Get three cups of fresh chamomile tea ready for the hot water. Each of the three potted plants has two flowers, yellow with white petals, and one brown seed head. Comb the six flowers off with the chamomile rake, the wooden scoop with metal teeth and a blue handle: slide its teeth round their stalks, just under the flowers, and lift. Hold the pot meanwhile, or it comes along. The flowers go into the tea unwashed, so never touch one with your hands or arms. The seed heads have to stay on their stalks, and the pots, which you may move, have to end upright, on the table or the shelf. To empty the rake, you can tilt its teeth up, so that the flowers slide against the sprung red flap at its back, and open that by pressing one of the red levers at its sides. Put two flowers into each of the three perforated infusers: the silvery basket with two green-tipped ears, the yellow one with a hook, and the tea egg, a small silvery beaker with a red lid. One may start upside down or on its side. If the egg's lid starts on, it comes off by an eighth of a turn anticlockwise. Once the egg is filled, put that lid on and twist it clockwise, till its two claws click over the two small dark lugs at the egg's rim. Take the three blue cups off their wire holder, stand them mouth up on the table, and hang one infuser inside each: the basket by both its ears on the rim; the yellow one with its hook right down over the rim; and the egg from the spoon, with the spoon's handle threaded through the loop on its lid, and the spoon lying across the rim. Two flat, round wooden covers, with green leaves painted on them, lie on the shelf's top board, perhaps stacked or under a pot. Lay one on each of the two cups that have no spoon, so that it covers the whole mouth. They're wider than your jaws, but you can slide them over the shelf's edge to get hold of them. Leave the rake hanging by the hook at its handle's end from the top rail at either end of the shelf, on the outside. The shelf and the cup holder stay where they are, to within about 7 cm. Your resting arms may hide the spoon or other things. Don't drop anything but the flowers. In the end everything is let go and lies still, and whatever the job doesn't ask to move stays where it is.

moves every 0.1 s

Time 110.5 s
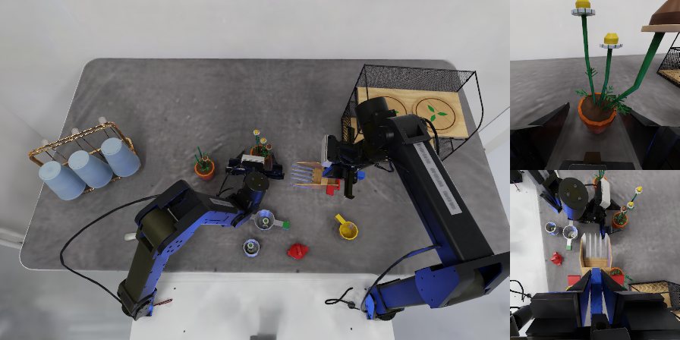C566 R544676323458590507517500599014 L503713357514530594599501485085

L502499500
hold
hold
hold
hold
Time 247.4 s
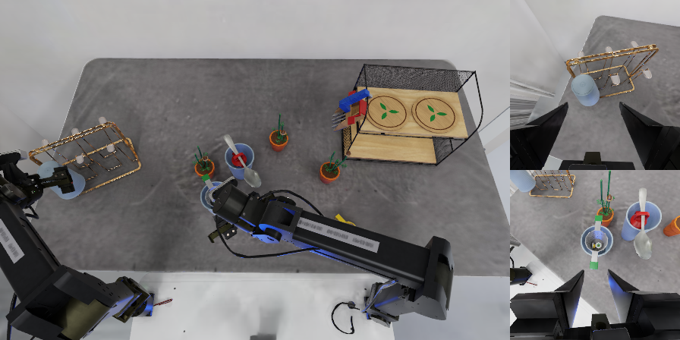C566 R485685301461585535579512560039 L370680322482578560597503525090

R500489504509497511500 L470521518501496501500
R498490504507498508500 L478513512501497501500
R499489505508497510500 L489504506
R502488505511495513500 L496498502
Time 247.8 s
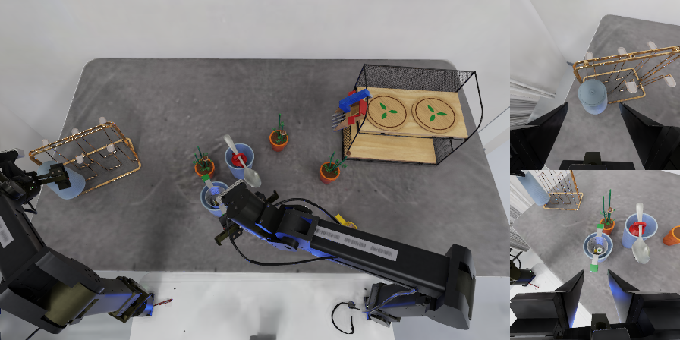C566 R486683301450577541576515564039 L364685326480578560596503528090

R502484505513494516500 L498499501
R499481505513494518500 L498499501
R498480505513494518500 L498500501
R499480505514493518500 L498500501
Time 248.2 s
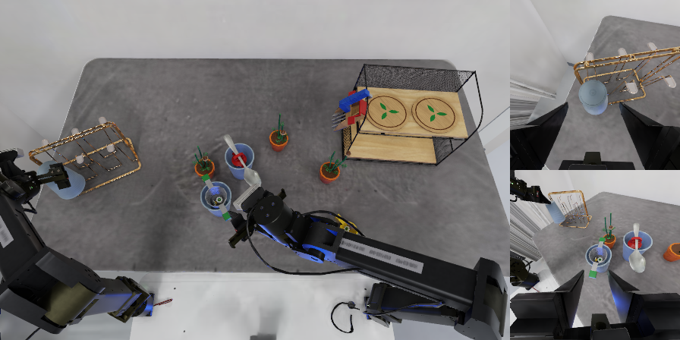C566 R488678303434558547568518571039 L364685326480577560596503528090

R500479504514493518500
R500479503514493518500
R500478503514493519500
R500478503514493518500
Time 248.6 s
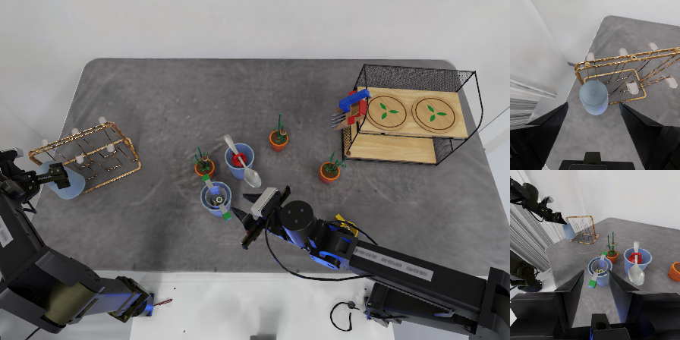C566 R490674304421536550558519579039 L364685326480577560596503529090

R501477502514493518500
R502477502514493518500
R502477501514493519500
R503476501515493519500
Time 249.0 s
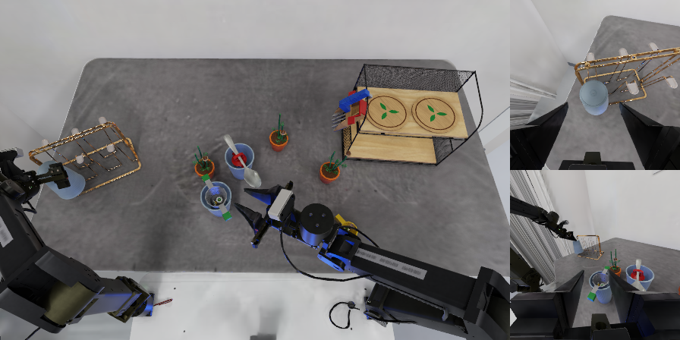C566 R491669306413511547549517586039 L364685326480577560596503529090

R503478500514493517500
R503479499512494515500
R502482499510495513500
R503485499509495511500
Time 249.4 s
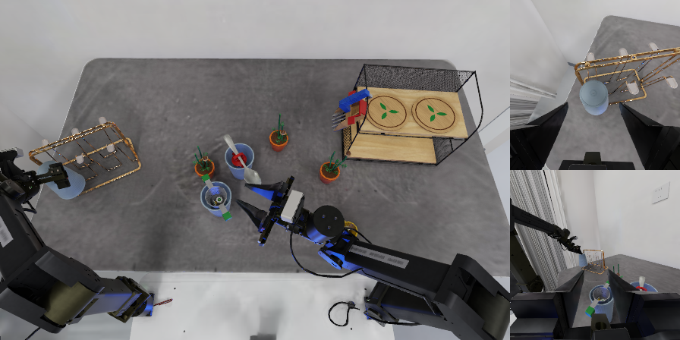C566 R492664306410490542541513590039 L364685326480577560596503529090

R503486499509496511500
R503487498508496511500
R503489498506496509500
R502492498504497505500
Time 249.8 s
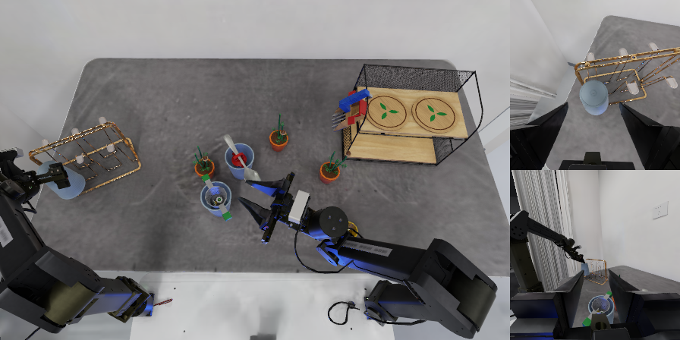C566 R493660307410477538537509593039 L364685326480577560596503529090

R501496497502498502500
R500499498
hold
hold
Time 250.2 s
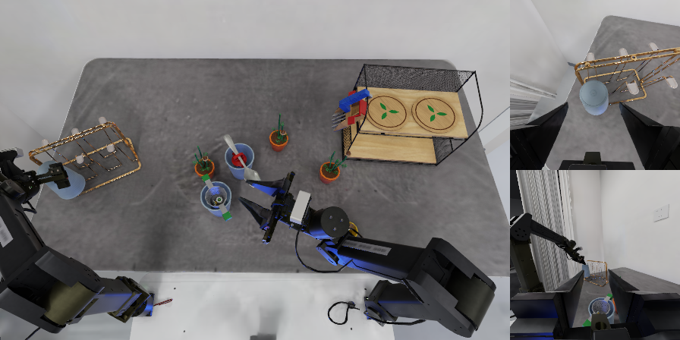C566 R493659306410475537536508593039 L364685326480577560596503529090

L498506506502500498500
L497511510503500497500
L497513512504500496500
L499511510503500497500
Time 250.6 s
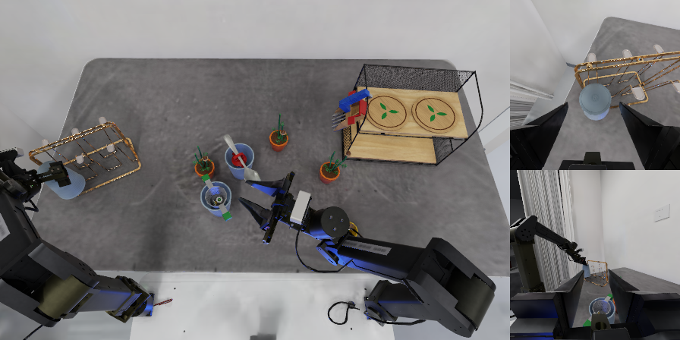C566 R493659306410475536535508593039 L362688329481576562596500530090

L500508509503500497500
L500506507
L500506506
L500507505
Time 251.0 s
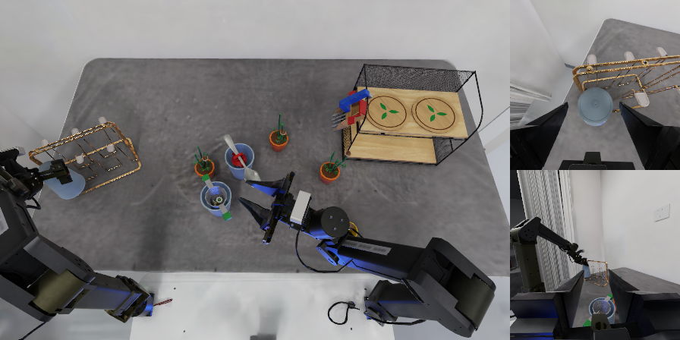C566 R493659306410475536535508593039 L361691332482575563595498530090

L500507505
L500507505
L501505503500501499460
L501503501500500499460
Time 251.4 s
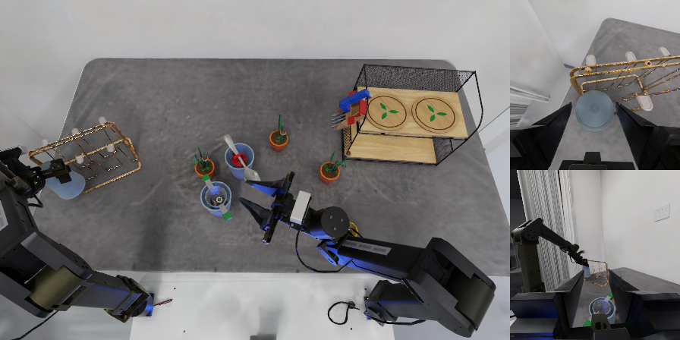C566 R493659306410475536535508593039 L361692333483575563596497529069

L501502500500500500460
L501501500500500500460
L501501499500500500460
L501501499500500500460
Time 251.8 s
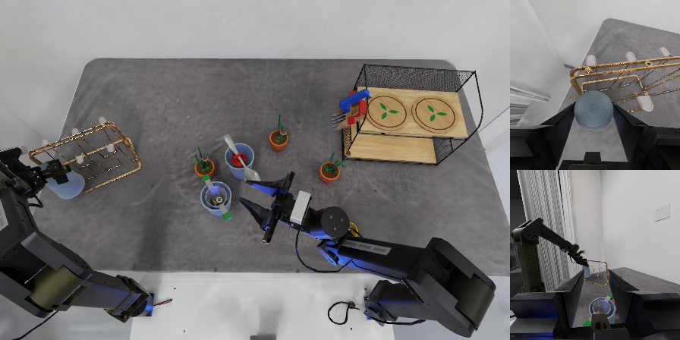C566 R493659306410475536535508593039 L361692333483575564596497530062

hold
hold
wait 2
L501486498
L502471497
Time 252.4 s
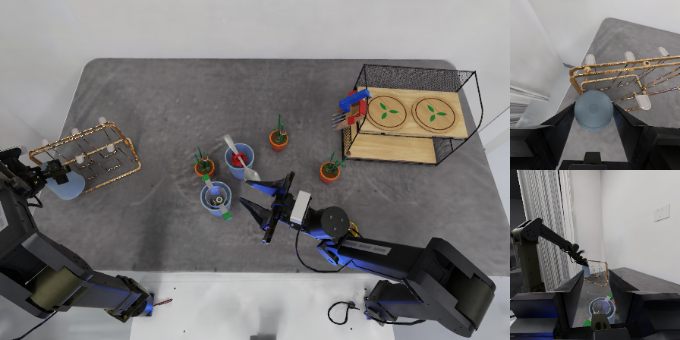C566 R493659306410475536535508593039 L362690333483576563595497530062

L502462497
L502460496
L503462495
L503463495
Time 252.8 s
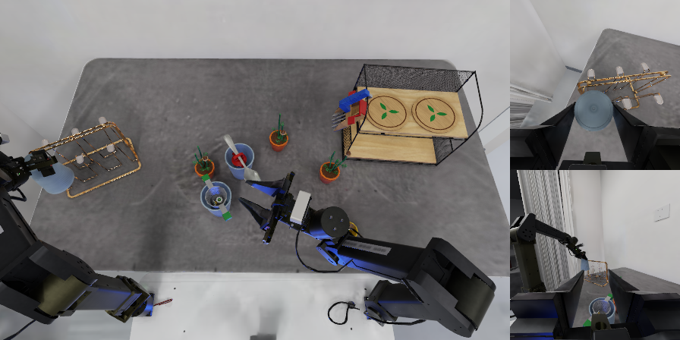C566 R493659306410475536535508593039 L362675332482575563595497530062

L506463496499501498490
L510463496499500497490
L511467496499500496490
L522477496496498492490
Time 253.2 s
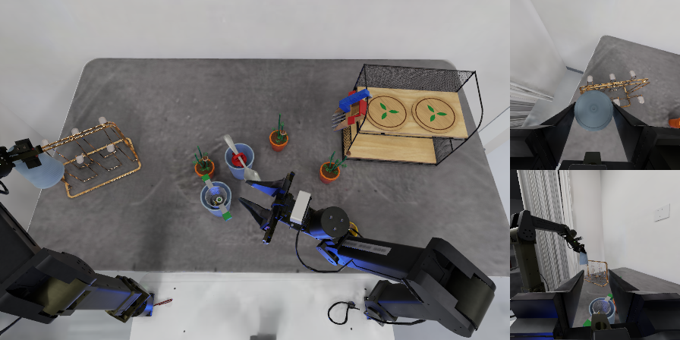C566 R493659306410475536535508593039 L364661330483576562595495531062

L534485498493497487490
L534491498493496487490
L533496496492495487490
L535498496492494486490
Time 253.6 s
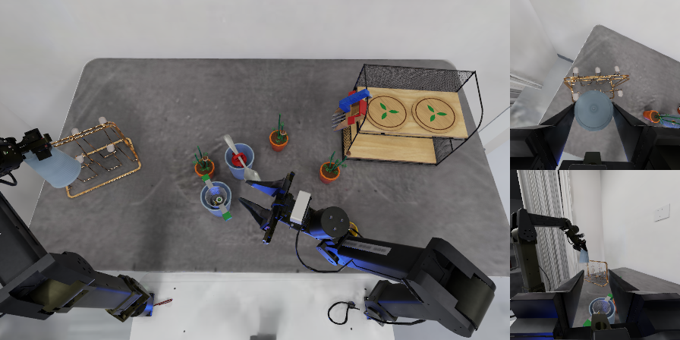C566 R493659306410475536535508593039 L377658330493583555592484536062

L531498497493495488490
L532499497493495487490
L534500497492494486490
L531500498493495488490
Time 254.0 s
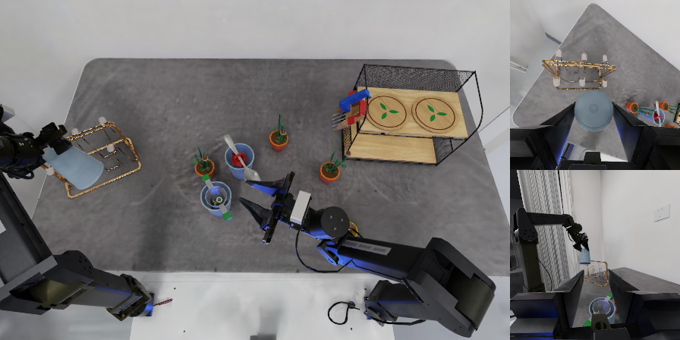C566 R493659306410475536535508593039 L390657329505588547587473542062

L532500497493495488490
L535499497492494487490
L531499498493495488490
L533500498493495487490
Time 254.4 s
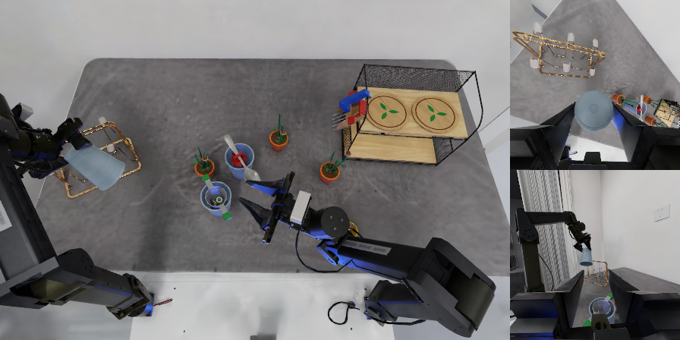C566 R493659306410475536535508593039 L402657329515591539579466550062

L536500498492494486490
L533499498493495488490
L532499497493495487490
L535499497492494486490
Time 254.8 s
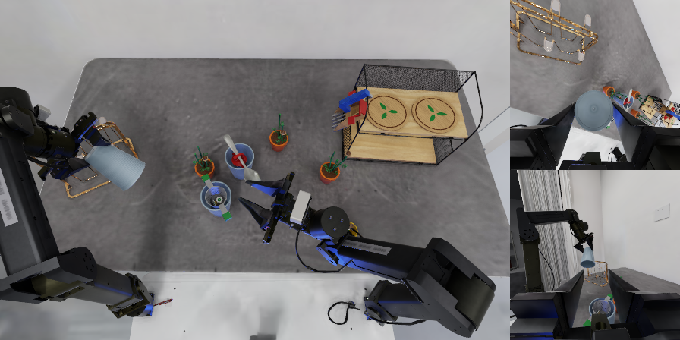C566 R493659306410475536535508593039 L414658328527591532570459558062

L532499498493495488490
L533498498493495487490
L536498498492495486490
L533499498493496487490
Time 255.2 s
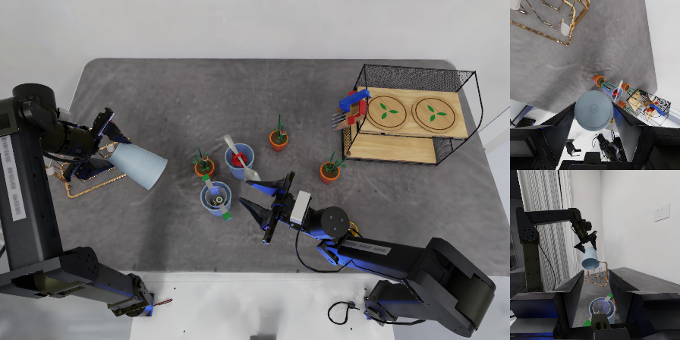C566 R493659306410475536535508593039 L427657328540588525560454565062

L533499497493495487490
L536499497492494486490
L532497499493495488490
L532497499493495488490
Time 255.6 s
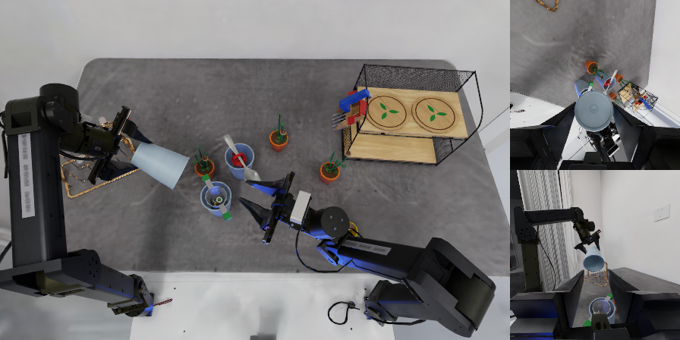C566 R493659306410475536535508593039 L439657327551584520549453573062

L535498499492494487490
L532498499494495488490
L532497500494495487490
L532497500494495488490
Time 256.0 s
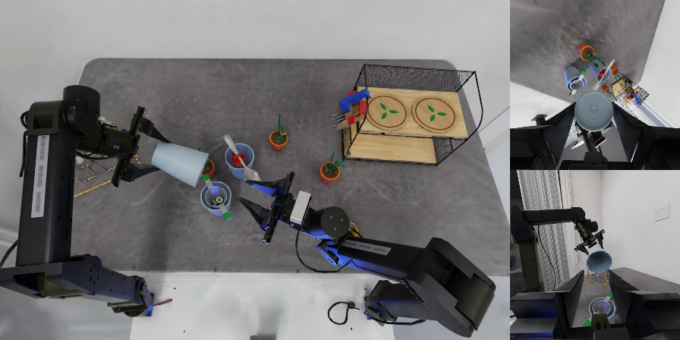C566 R493659306410475536535508593039 L451657326562577516538453580062

L531497500494496488490
L518496500496497492490
L515497500497497493490
L515498500497497494490
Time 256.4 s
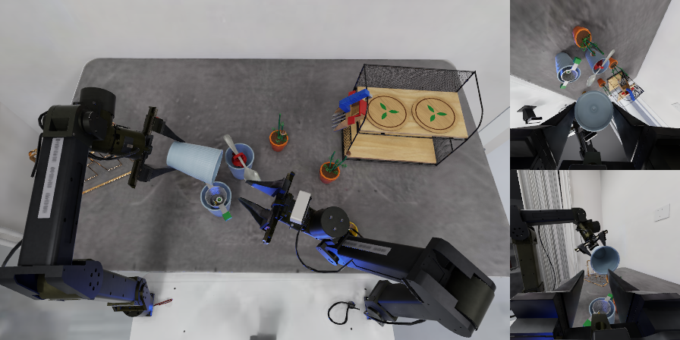C566 R493659306410475536535508593039 L459657326569571514530455584062

L516497500497498494490
L513497500498498494490
L511497499498498495490
L510497499499499496490
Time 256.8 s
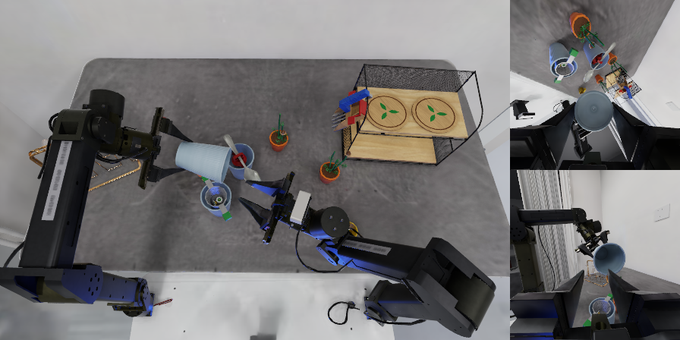C566 R493659306410475536535508593039 L463657326572568514525456586062

L509497500499499496490
L509498500499499496490
L509498500498499496490
L506497500
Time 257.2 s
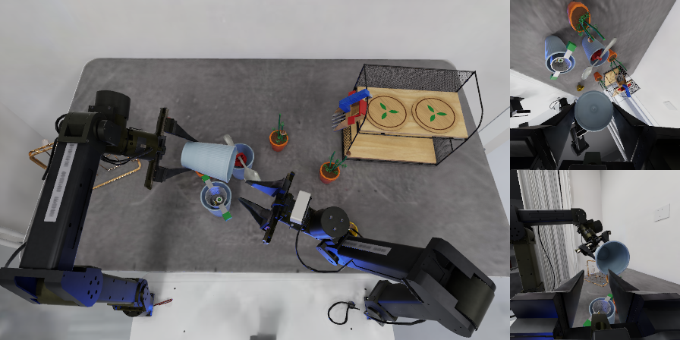C566 R493659306410475536535508593039 L466657326575565513522457587062

L503497499
L501498499
L501498499
L501498500
L501498500
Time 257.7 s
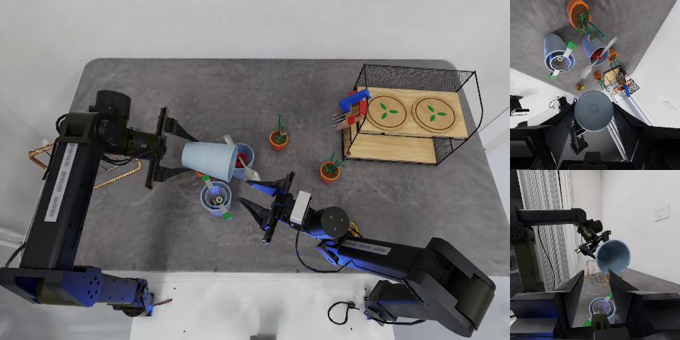C566 R493659306410475536535508593039 L467657326575565513522457588062

L501498499
hold
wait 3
R491495504500499501500
R483491507500498502500
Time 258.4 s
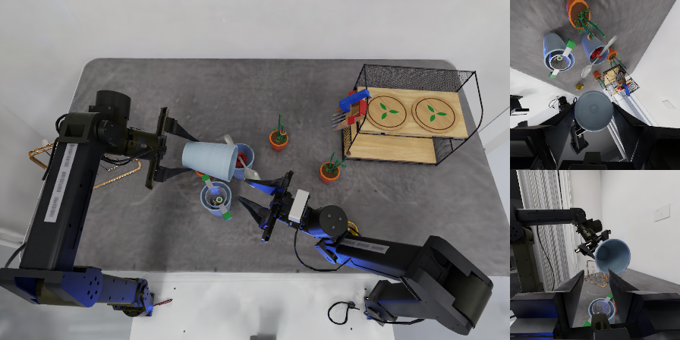C566 R492659308410475536535508593039 L467657326575564513522457588062

R484489507500498502500
R486492505
R487494504500498501500
R488495504
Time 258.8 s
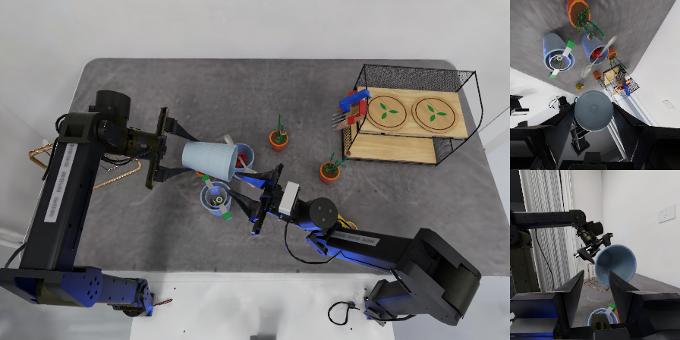C566 R486656310410473534533509594039 L467657326575564513522457587062

R491495504
R493495503
R493497502
R493497502
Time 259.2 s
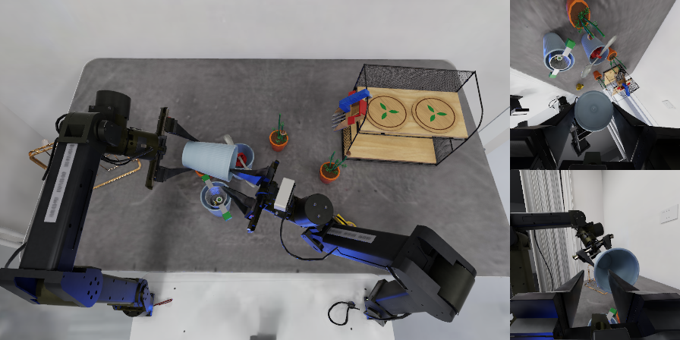C566 R484654311410472533532508594039 L467657326575564513522457587062

R492497503
R493497503
R495498502500500500460
R498499502500500500460
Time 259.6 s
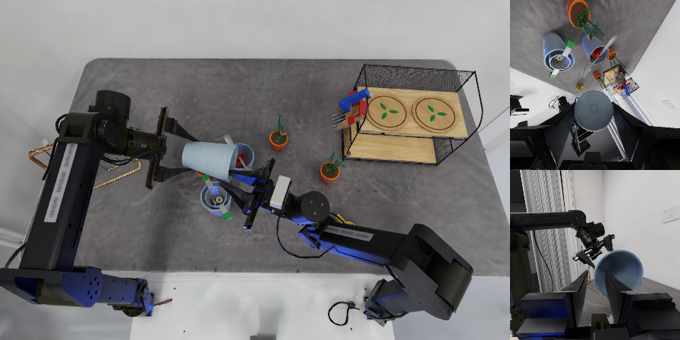C566 R482654311410473533532509594015 L467656326575564513522457588062

R499499501500500500475
R499498501500500500495
R498499501
R498499500
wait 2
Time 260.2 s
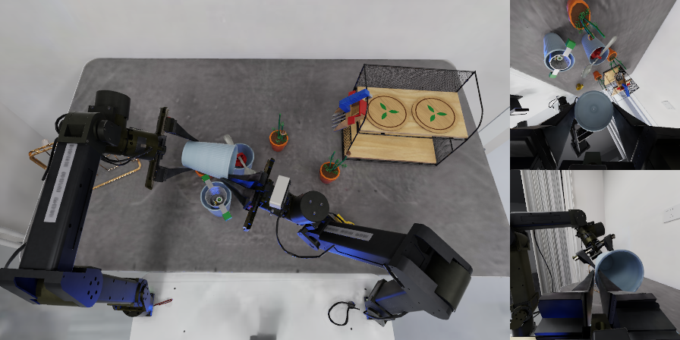C566 R482654311409473532531508595004 L467657326575565513521457588062

hold
hold
hold
L501500500501501500530
L501500500501501500530
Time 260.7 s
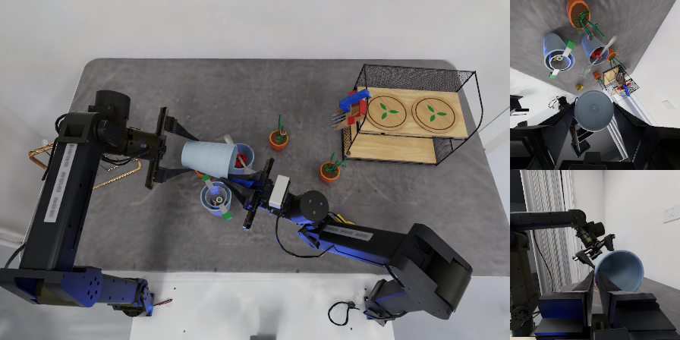C566 R482654312410473533532509594004 L467656326576564513522457587075

L500500500500500500525
L497502502500499501506
L497502502
L498502501
L498502501
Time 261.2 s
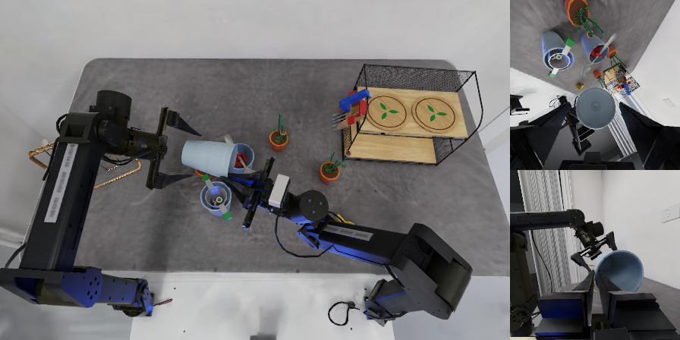C566 R482654312410473534532509594004 L467656326576564513523456587090

L490494499
L482487497
L478482495
L480482493
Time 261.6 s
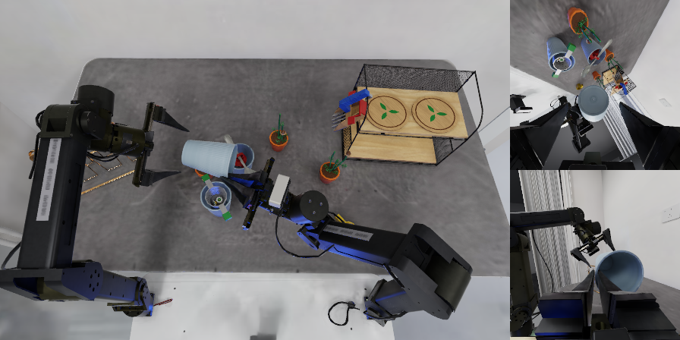C566 R482654312410473533532509594004 L460651326575565515522455587090

L488489494
L497496495
R507499505497501493497 L501499497
R515499510494503486497 L502499498
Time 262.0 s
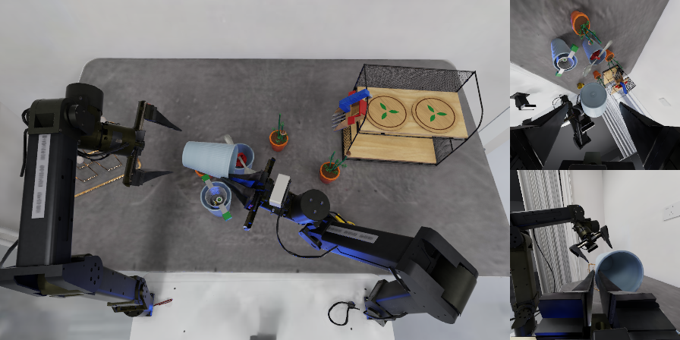C566 R483653312409478534532509594003 L458649325575565514522456587090

R518500513493504481497 L502499498
R518504515492504479497 L502499499
R518507514491503478497
R518506513491503479497
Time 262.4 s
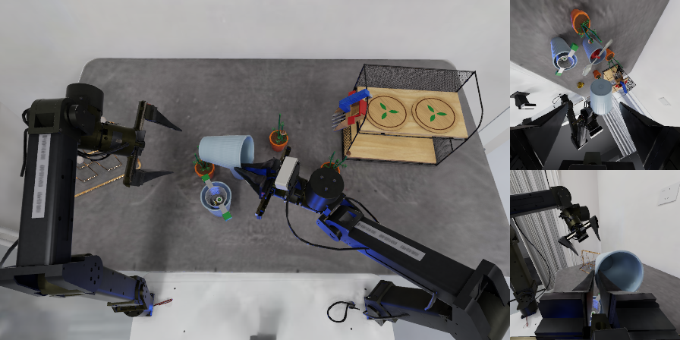C566 R490652317408503539539510591003 L458649325575564513522456587090

R519504513491503479497
R520504512492503479497
R521504511492504479497
R520505510492503479497
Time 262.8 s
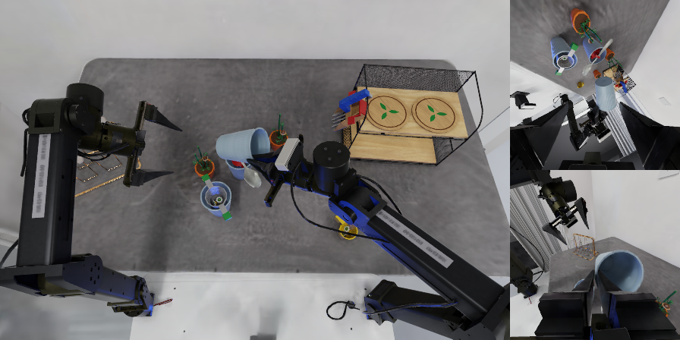C566 R497652322414530541546509589003 L458649324575564513522456587090

R521506511492504479497
R521509511492504479497
R521512509492504479497
R520514508492504479497
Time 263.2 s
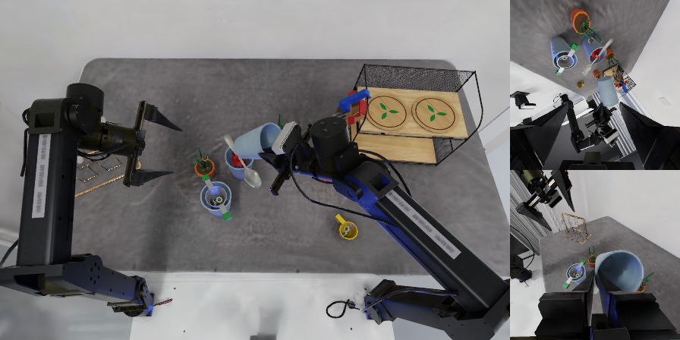C566 R504655326427554541551505586003 L458649324575564513522456587090

R520517507492504479497
R519520507492504479497
R518525505493503480497
R517529504493503480497
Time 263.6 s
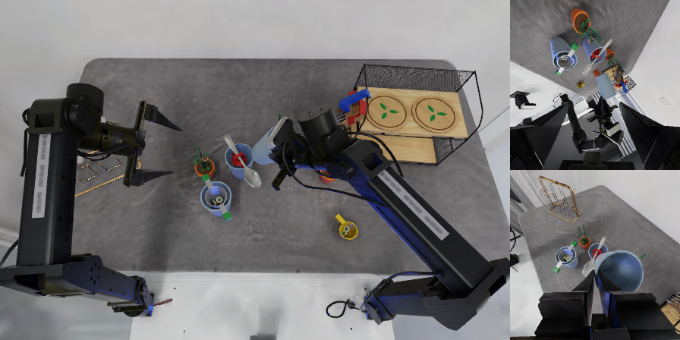C566 R510663329445575537556501583003 L458649324575564513522456587090

R515534502493503481497
R512537500494503483497
R509530500496503487497
R507531499496502487497
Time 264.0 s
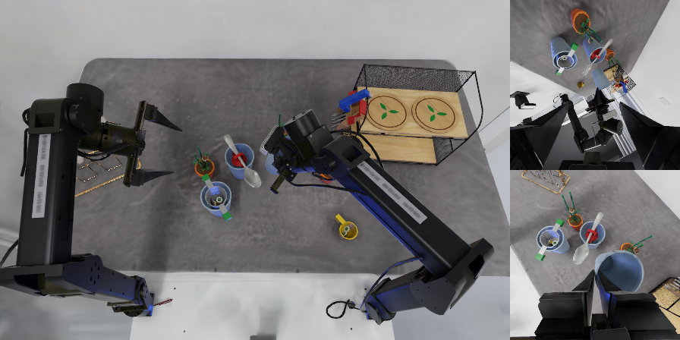C566 R514676329462587532559495581003 L458649324576564513522456587090

R507533499495503487497
R507534498495503487497
R506522499497502491497
R505516500498502493497
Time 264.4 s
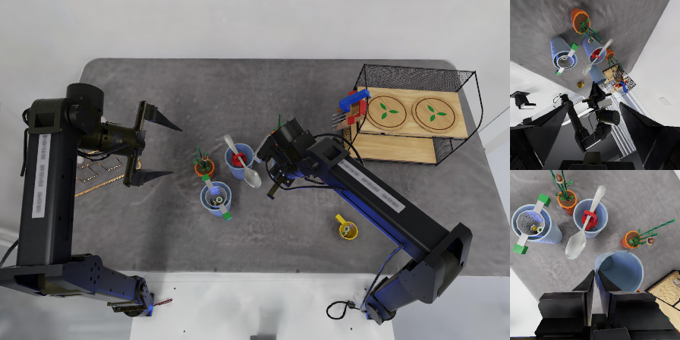C566 R515686329474592528559492580003 L458649324576564513522456587090

R505516500498502494497
R505518499497502493497
R504515499497502494497
R504511499498502495497
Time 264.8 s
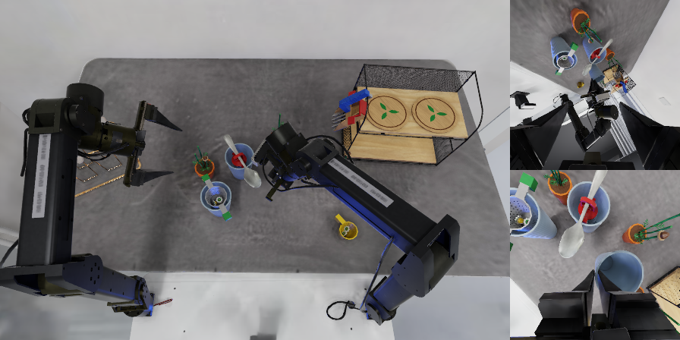C566 R516692328481595526560490580003 L458649324576564513522456587090

R504509499499501496497
R504508499499501496497
R503509500499501496497
R503508500499501496497
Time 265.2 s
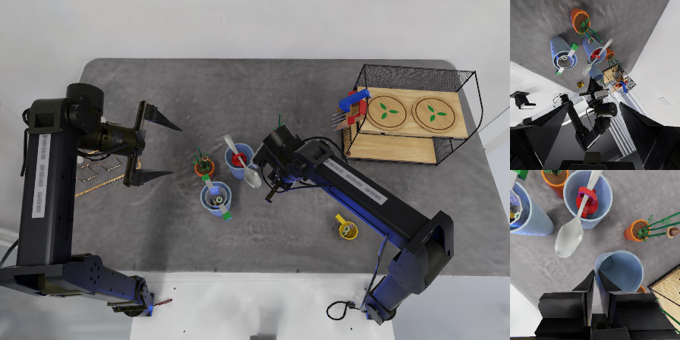C566 R516695328485596525560489580003 L458649324576564513522456587090

R503507500499502497497
R503504500
R502502500
R502501500
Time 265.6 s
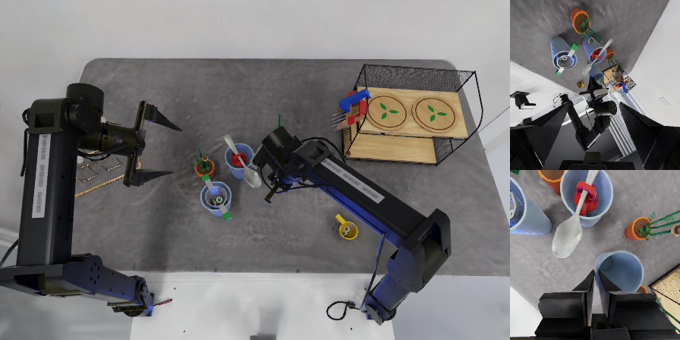C566 R517696328486596524560489579003 L458649324576564513522456587090

R502501500
R502501500
R502501500
R502501500
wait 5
R500503500
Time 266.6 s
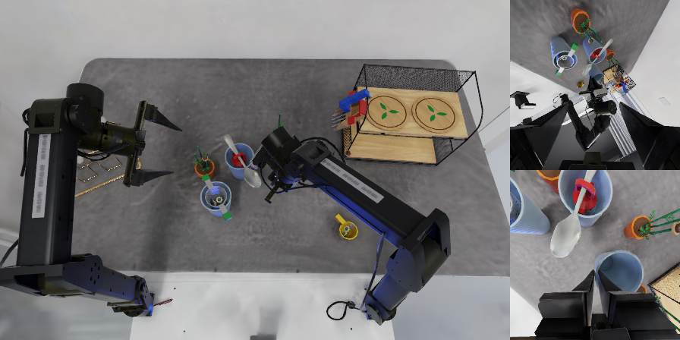C566 R517697328487596524561488579003 L458649324576564513522456587090

R500506500
R500506500
R499506501
R498506501
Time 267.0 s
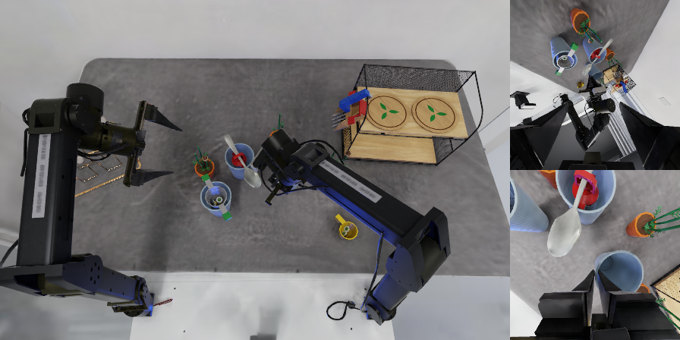C566 R517699328488596523560489579003 L458649324576564513522456587090

R498506502
R499506502
R499507502
R499507501
